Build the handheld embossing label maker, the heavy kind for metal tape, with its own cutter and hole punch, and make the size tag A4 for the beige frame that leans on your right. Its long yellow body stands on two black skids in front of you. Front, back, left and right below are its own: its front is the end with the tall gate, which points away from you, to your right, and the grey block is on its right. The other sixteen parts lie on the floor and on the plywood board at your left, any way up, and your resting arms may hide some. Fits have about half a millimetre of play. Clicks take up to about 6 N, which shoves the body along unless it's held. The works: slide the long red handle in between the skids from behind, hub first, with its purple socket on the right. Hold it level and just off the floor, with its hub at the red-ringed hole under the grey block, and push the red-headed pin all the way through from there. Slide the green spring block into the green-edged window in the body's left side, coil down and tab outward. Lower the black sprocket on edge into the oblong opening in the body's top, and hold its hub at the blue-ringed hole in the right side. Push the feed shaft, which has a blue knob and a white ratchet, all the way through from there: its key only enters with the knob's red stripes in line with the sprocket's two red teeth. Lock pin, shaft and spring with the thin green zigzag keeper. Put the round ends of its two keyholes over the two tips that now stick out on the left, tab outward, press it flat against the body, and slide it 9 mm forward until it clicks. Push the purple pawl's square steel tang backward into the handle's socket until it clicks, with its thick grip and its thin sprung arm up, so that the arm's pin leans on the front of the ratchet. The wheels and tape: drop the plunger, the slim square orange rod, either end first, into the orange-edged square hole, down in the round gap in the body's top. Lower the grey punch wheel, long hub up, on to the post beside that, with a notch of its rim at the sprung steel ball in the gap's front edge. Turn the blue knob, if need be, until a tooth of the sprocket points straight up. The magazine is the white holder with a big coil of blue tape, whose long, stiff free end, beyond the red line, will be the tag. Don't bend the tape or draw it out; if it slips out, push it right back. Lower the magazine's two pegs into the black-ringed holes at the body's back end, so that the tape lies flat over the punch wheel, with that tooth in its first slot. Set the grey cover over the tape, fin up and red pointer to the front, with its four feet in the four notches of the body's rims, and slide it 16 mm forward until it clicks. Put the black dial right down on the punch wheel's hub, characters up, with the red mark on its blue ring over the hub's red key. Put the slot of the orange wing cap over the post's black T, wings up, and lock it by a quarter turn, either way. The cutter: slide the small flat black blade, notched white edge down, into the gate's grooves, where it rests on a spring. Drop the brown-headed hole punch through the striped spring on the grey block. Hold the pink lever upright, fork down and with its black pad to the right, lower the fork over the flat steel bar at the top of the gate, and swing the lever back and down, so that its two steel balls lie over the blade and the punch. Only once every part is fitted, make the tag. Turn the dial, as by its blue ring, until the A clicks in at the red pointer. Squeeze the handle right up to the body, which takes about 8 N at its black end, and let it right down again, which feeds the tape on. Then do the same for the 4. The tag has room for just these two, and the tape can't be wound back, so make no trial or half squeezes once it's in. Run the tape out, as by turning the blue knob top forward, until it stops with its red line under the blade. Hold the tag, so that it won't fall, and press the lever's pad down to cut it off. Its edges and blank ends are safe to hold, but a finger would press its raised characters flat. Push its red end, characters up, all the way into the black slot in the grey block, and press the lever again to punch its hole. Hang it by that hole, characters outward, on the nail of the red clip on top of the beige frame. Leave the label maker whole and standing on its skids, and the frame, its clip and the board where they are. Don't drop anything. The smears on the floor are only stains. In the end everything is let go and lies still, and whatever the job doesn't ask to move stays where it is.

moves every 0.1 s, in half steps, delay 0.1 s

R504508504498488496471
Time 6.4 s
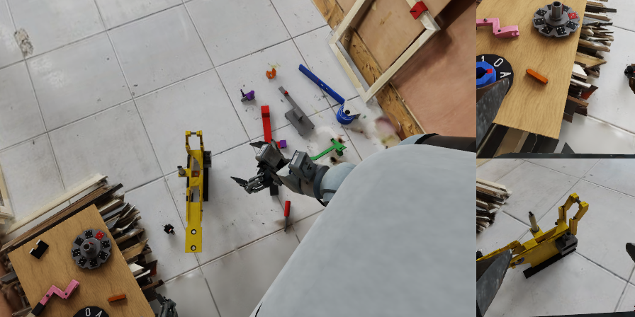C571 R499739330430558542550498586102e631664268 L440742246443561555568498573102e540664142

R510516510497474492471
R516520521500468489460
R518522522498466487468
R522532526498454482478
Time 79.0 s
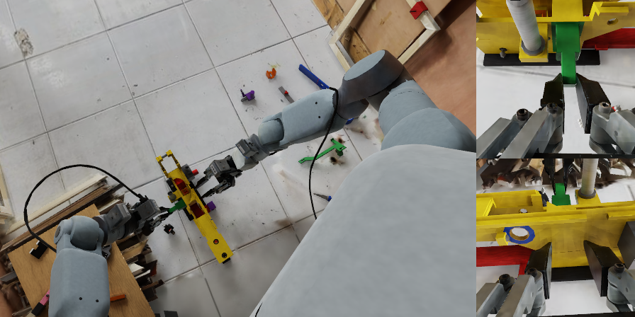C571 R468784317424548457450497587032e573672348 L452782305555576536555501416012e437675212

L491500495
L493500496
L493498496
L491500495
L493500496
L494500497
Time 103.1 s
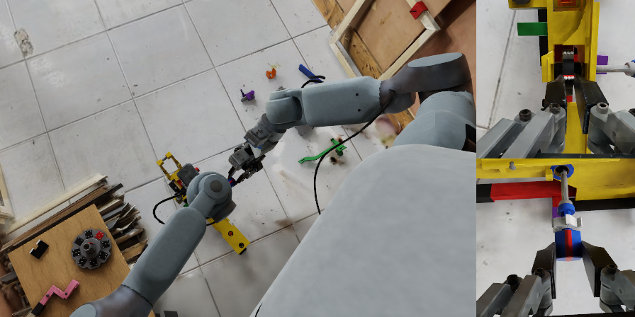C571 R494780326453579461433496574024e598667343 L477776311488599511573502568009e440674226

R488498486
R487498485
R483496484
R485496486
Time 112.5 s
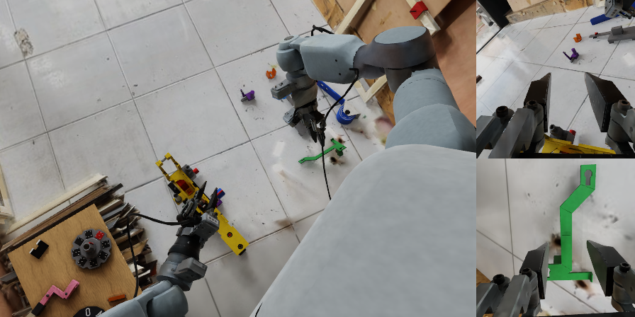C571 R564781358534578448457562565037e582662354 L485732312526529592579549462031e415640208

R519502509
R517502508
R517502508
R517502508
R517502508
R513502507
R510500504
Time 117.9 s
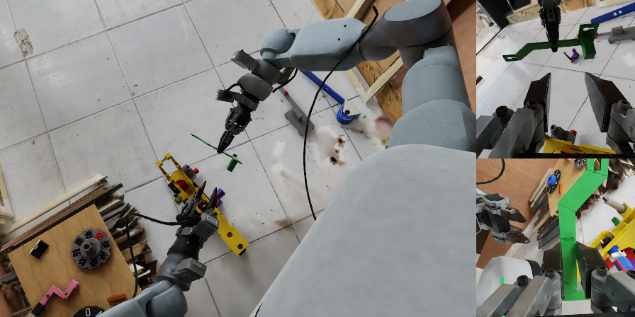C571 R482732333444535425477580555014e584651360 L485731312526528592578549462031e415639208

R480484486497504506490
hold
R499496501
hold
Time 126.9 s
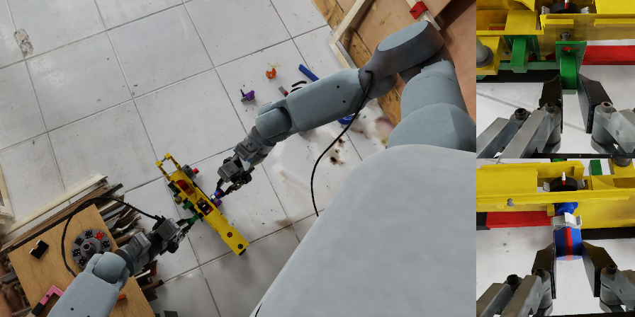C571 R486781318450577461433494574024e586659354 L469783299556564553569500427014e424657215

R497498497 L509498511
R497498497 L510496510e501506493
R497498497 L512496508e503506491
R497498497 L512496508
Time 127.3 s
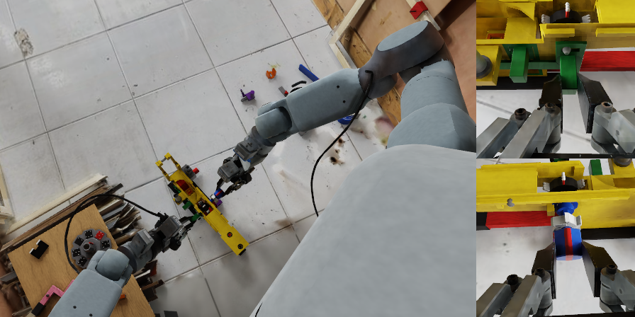C571 R486781318450577461433494574024e586659354 L470783300556564553569500427014e425658216

R496496496 L510496507
R496496496 L509496505
R496496496499500501490 L509496505
R496496496 L509496505
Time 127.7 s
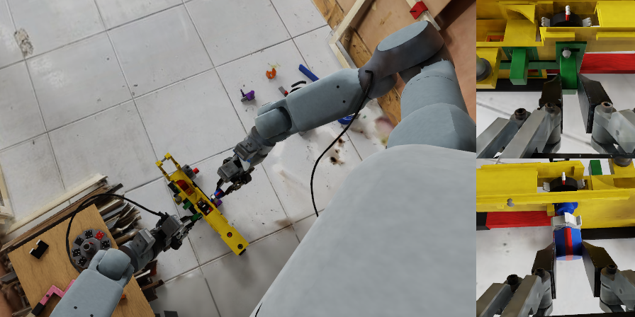C571 R486781318450577461433494574024e586659354 L470783301556564553569500428014e425658215

R496496496 L509496505
R494496495 L507496504
R493496496 L507496504
R493496496 L507496504
R494496495 L507496504
R494496495 L507496504
R494494495 L507496504
R494494495 L507496504
R493496496 L507496504
R493496496 L507496504
R494494495 L507496504
R494494495 L507496504
R493496496 L507496504
R493496496 L507496504
R494494495 L507496504
R497496497 L499498501
R500498500 L491500497500500500490
L493500499
L494500500
R500498500500500500530 L494500500
R500498500500500500530 L494500500
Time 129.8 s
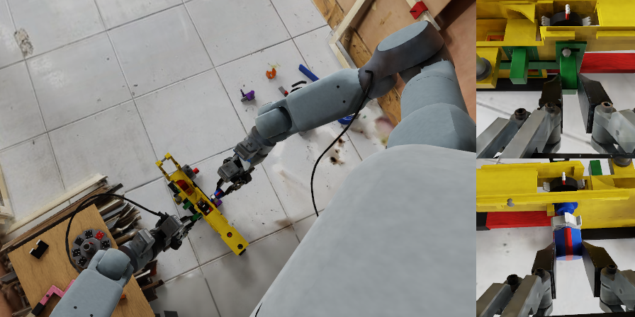C571 R486781318450577461433494574026e586659354 L470783300556564553569500427014e425658215

R500498500500500500525 L494500500
R500498500500500500508 L494500500
R510482510
R519466518
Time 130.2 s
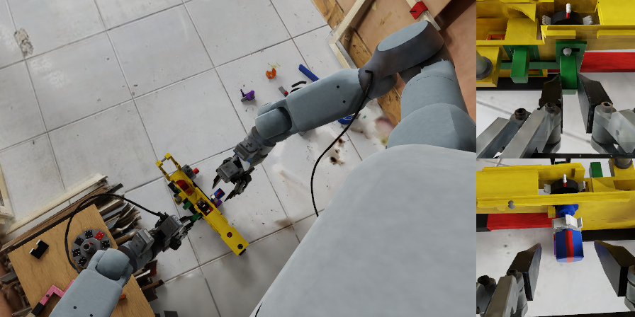C571 R487780318450577461433495574051e587658355 L470783300556564553569500427014e425658215

R511456532500500500490
R494452536500500500490
R462474561501500501485
R440496578500500500490
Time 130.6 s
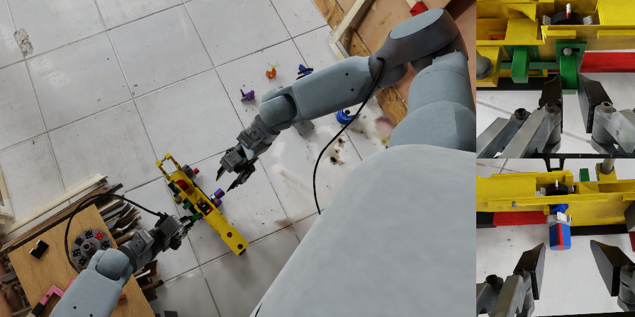C571 R487772325451577460433495574040e586655356 L470783300556564553569500428014e425658215

R428536594500502500494
R430566598
R446584572501504496500e411570472
R456584547501504496500e418564464
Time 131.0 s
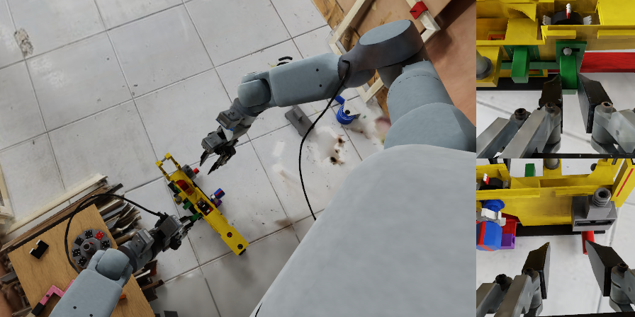C571 R473782339451577459432496574035e574662355 L470783300556564553569500428014e425658215

R478550523
R499522516
R506504514
R500500506
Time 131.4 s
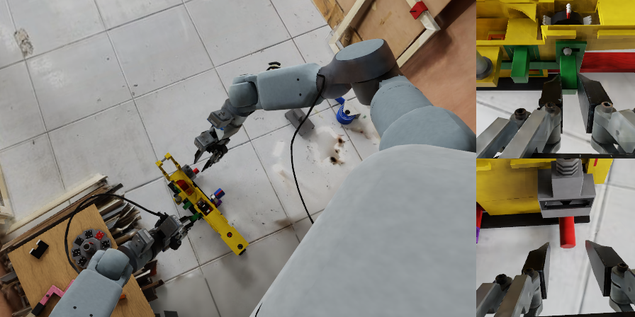C571 R470788341450577459434497575035e566668352 L470783300556564553569500428014e425658215

R502500504
R502500504
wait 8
R494508497500500500495
R491514495500500500495
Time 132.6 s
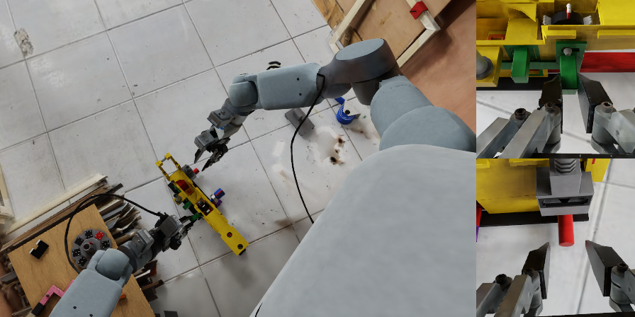C571 R470789342451577460434496575034e566669351 L470783300556564553569500428014e425658215

R488514489
R494510492
R496510493500500500494
R496512493501500499494
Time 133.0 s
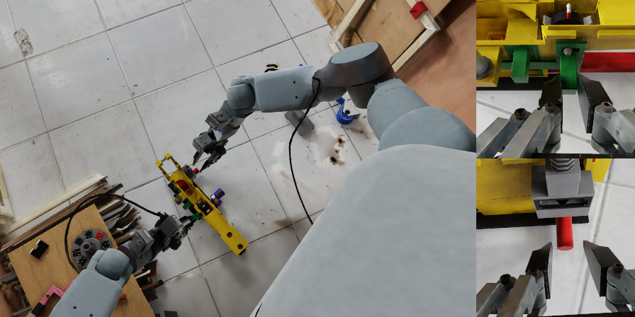C571 R468791341450577460434496575029e564670350 L470783300556564553569500428014e425658215

R494514489500500500495
R493514488
R496512493
R500508494500500500476
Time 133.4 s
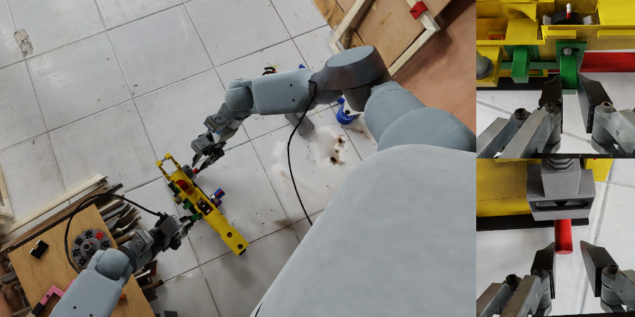C571 R467792340450577460434496575025e562671349 L470783300556564553569500428014e425658215

R501504496501500499476
R501504496501500499485
R501504496500500500485
R503504497500500500485
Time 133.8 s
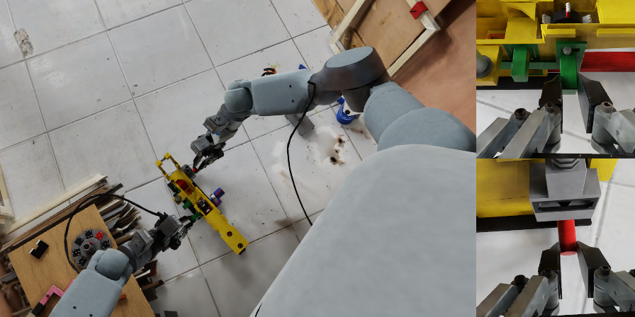C571 R467793340450577460434496575016e562671349 L470783301556564553569500428014e425658215

R503504497
R501502496
R501502496
R501504496
R501504496
R501502496
R501502496
R501504496
R501504496
R501502496
R503502497
R500504497
R501504496
R503502497
R501502496
R501504496
R500504497
R501502496
R503502497
R500504497
R500504497
R503502497
R500502494
R494502492
R493502490
R491502489497500500490
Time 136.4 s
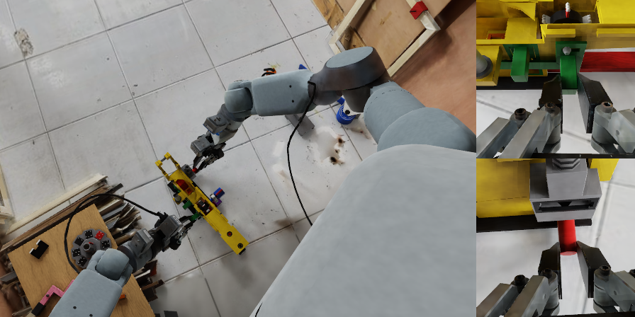C571 R466793339450577460434496575016e562672349 L470783301556564553569500428014e425658215

R493502490
R497502492
R497502492
R496500493
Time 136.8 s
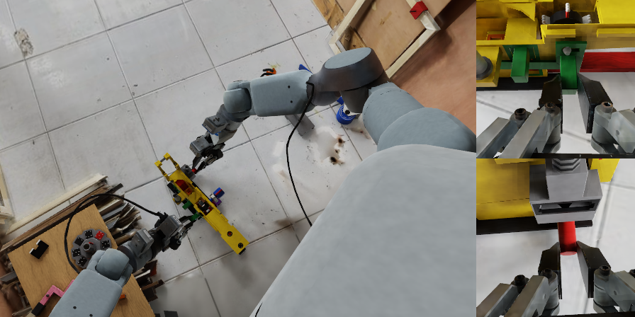C571 R466793339450577460434497575016e561672349 L470783301556564553569500428014e425658215

R497500492
R497502492
R496502493
R496500493
R498502490 L499498504
R498502487 L497496509501498501490
R500502486 L496496510
R500504486 L498494511
R501504484499498499490 L495494511501498499490
R501504482 L495492514
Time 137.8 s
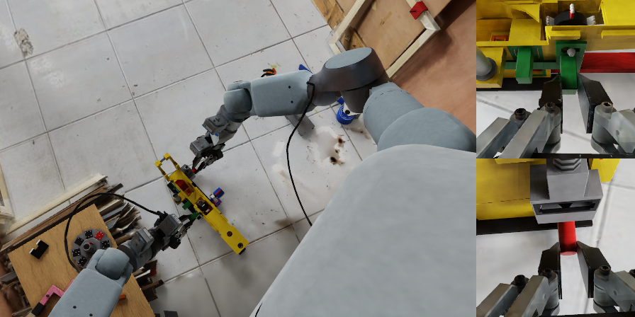C571 R466793339450577460434496575016e562672349 L469782302555564553570500428014e425658215

R502504480 L493492516
R504504479 L494492519503496500490
R504504481 L492490517
R504506481 L491490519
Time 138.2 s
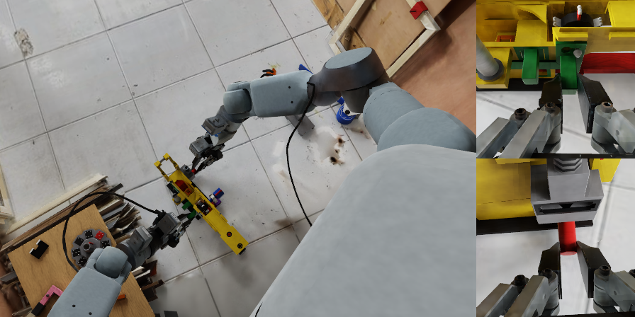C571 R466793339450577460434496575016e562672349 L468782302554564554570500429014e425658216

R504506481 L488490522
R504506481 L485490525
R504504481 L487488523504496501490
R504504481 L488488522504496501490
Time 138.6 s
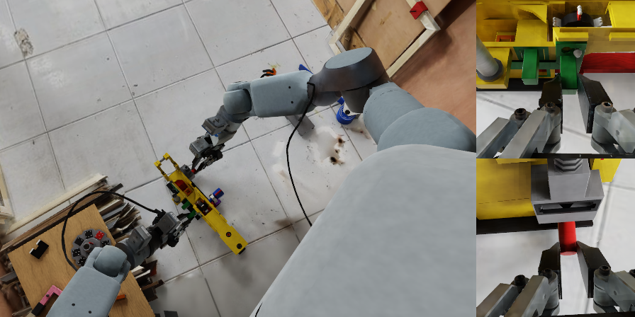C571 R466793339450577460434496575016e562672349 L468782302555565553570500428014e425658216

R505506480 L488488522506496500490
R505506480 L488490522506496500490
R505504480 L489490520
R505504480 L489490520
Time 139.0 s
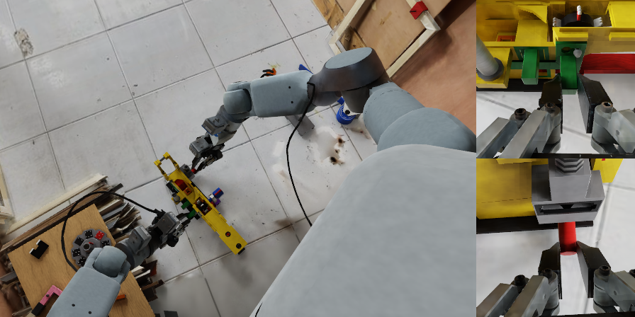C571 R466793339450577461434496575016e562672349 L468782303555564554570500429014e425658216

R505506480 L489490520
R505506480 L489490520
R502502489 L496494510501498501490
R501500496 L501500501500498500490
R506500497499502501490 L500498506500502500490
R510502498499506501490 L497498509501506499490
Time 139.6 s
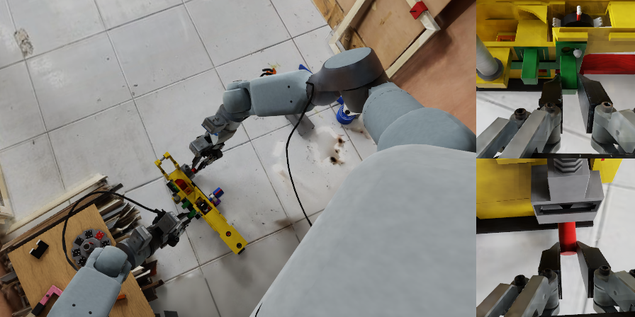C571 R466793339450577460434496575016e562672349 L468782303555564554570500429014e425658217

R517502502499512499490 L498498514501512499490
R519500504499516499490 L498498517500516500490
R514500500500510500490 L499498516501510501490
R513500498500508500490 L498498514501508501490e510512510
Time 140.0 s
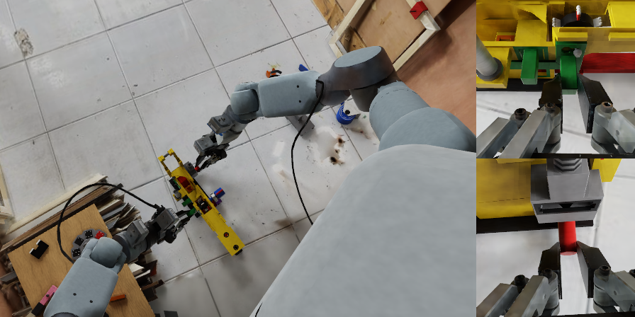C571 R469793341447577465441497581016e567671349 L468782305559564548563500422014e427659221

R513500498499510501490 L499498513501508499490e512514508
R514502500499510501490 L501498517501508499490
R511502497499506499490 L500498511
R510500495499506499490 L498498511500506500490
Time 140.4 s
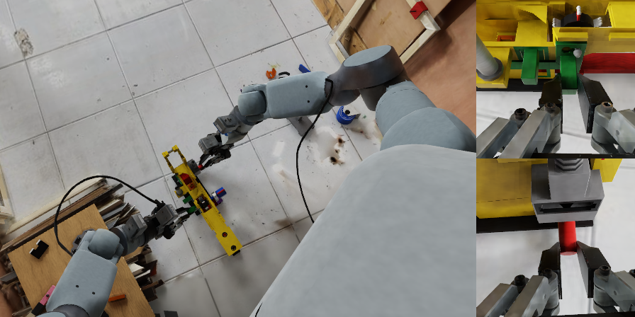C571 R471793342445577468446496584016e572670349 L468782306562564545559500419014e429661224

R513500498500510500490 L499498513501510499490
R513502498500510500490 L499498516501510499490e517518514
R508502494 L499498510e510514501
R503500491 L500498508
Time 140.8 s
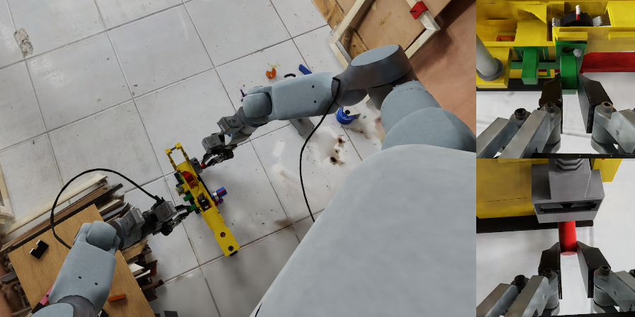C571 R473793343443577472451496587016e574670349 L467782307565564541553500415014e431663226

R503500491 L503498506
R503502491 L502498504
R500502492 L502498504
R500502492 L500498506
R501502493 L502498504
R501502493 L502498504
R501502490 L502498504
R501502490 L502498504
R501502493 L500498506
R501502493 L502498504
R501502493 L502498504
R501502490 L502498504
R501502490 L502498504
R501502493 L502498504
R501500493 L502498504
R501502493 L500498503
R501502493 L500498503
R501502493
R501502493
R501500493
R501500493
R501502493
R501500493
R499500499 L501502496
R499498504 L501506490499500501490
L501504490
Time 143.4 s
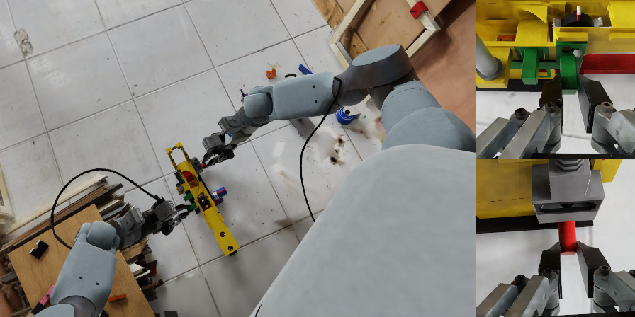C571 R473793344443577471451496587016e575670349 L468782308565564542554500416014e431664226

L500504492
R497498500500502500522 L498504490
R497498500500502500522 L497504492
R497498500501500501518 L497504492
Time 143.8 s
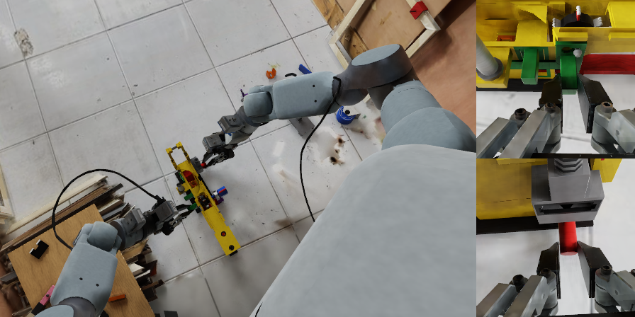C571 R473793343443577471451497587032e575670349 L468782308565564542554500416014e431664225

R497500503501500501506 L497504492e502508489
R510484510 L498504490e504510487
R522468515 L498502493
R537456540500510500500 L500504492
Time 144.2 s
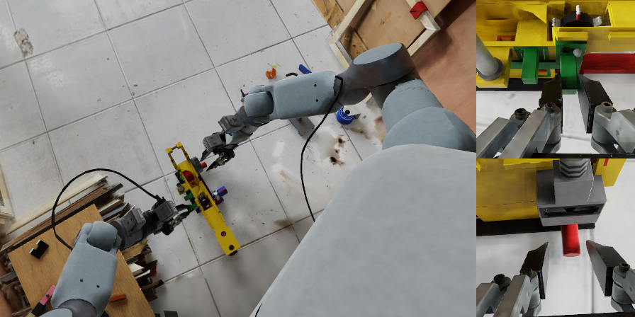C571 R475790345443577472451496587037e578667350 L468782308565564542554500416014e432665224

R541450552497518500500 L498504490
R555466582497532500500 L498504490
R563480600497540500500 L498504490
R576494607499542499500 L498504490
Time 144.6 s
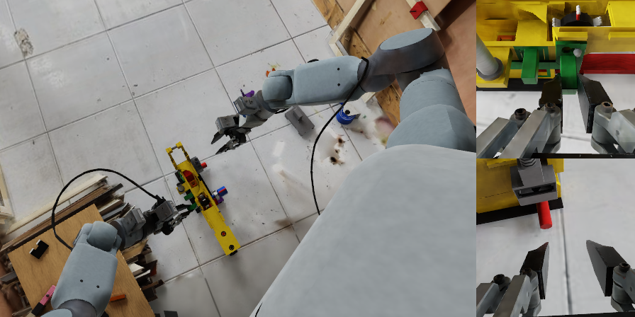C571 R484783357438576480467499594037e587661352 L468782308565564542554500416014e432665224

R576494609500542497500 L498504490
R576496609501540499500e546486486 L498504493e504510490
R577498611501538499500e542490485 L500502494e505512489
R583500611503540497500
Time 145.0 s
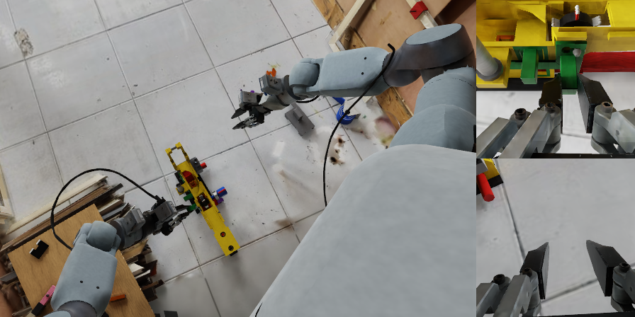C571 R499782379435576499498500600037e598656351 L467782307565564541553500415014e432665223

R586498613506538497500 L500502497
R585500608506536497500 L500502497
R587500606506536497500 L500502497
R554500565504522498500 L500502497
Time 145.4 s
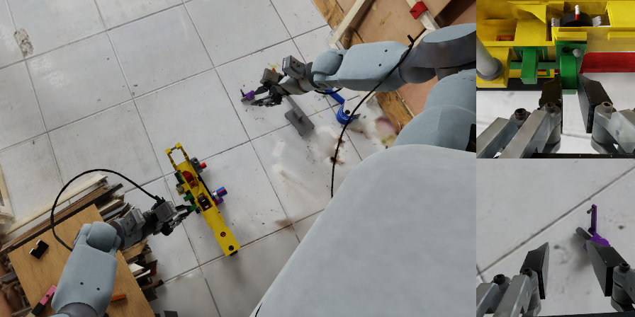C571 R515782400438577518525498597037e603654349 L467782307565564541554500416014e432666222

R522500526501506499500 L501502496
R499498504
R499498504
R502498504
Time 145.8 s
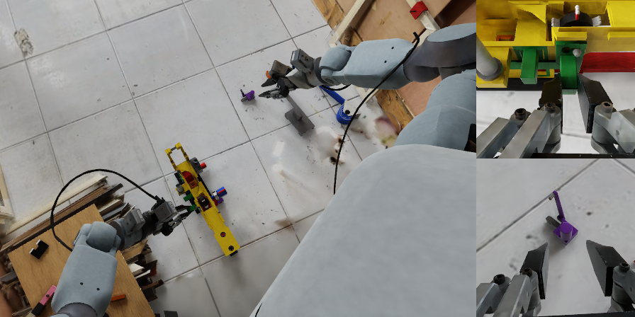C571 R518782403439577519527497596037e603654349 L467782307565564541554500416014e432666222

R502498504
R502498504
R500498503
R500498503
R502500504
R502500504
R500498503
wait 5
R487514505
R478524506
R476528505
R485524505
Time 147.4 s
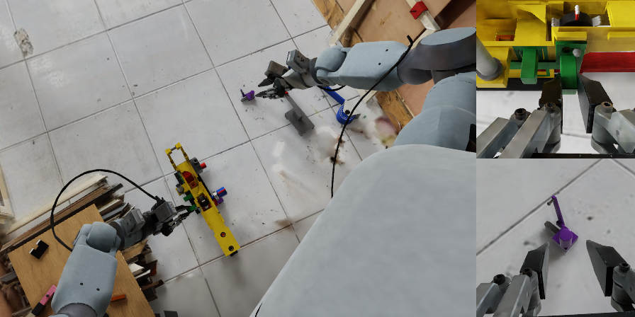C571 R514785404439577520528497596037e600657349 L467782307565564541554500416014e432666222

R490520505
R490516502500500500489
R493516502500500500489
R493514502500498500492
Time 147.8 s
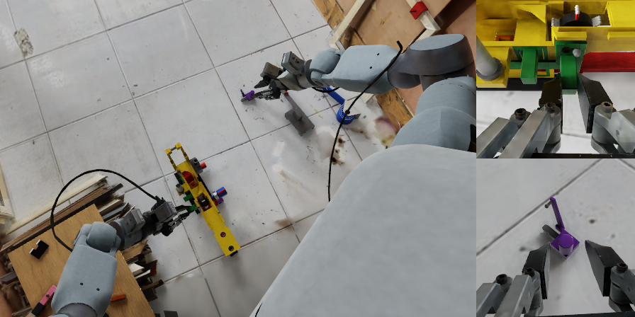C571 R512788405439577520528497596028e597661348 L467782307565564541554500416014e432666222

R492514500
R492514503
R494510500
R499506499500500500474
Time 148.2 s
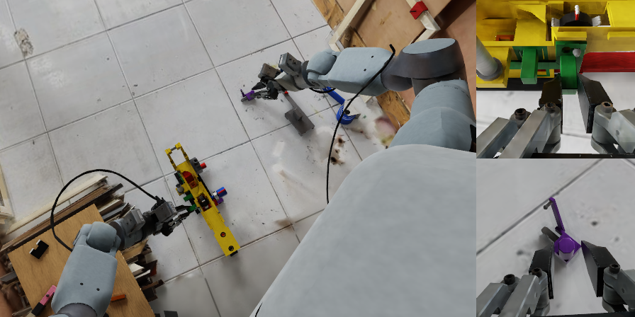C571 R510790406439577520527497596027e594663348 L467782307565564541554500416014e432666222

R501502499500500500474
R500502497499500499484
R500504497499500499488
R500504497500500500488
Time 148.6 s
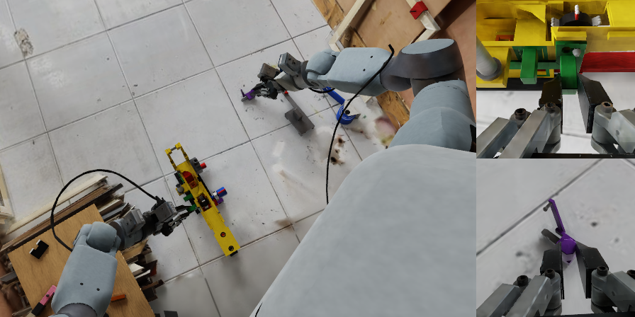C571 R510790406439577520528497596014e594663348 L467782307565564541554500416014e432666222

R501504496500500500488
R501504496
R501502499
R501502499
R503504497
R501504496
R501502499
R501502499
R503504497
R501504496
R500502497
R501502499
R503504497
R501504496
R500502497
R501502499
R503504497
R501504496
R500502497
R501502499
R503504497
R501504496
R500502497
R501502499
R503504497
R501504496
R500496497
R501488499
